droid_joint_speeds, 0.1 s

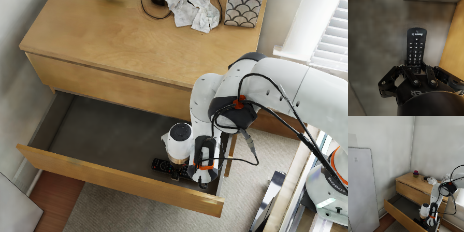R joints -1 94 -2 -87 -22 183 7, 465 18 -417, 1 0 -100, -25 97 0, 51. Camera 207 504 963, 25 -44 -86, -87 -50 0

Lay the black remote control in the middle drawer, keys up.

[0.00, -0.01, 0.00, -0.01, 0.00, 0.00, 0.00, 0.88]
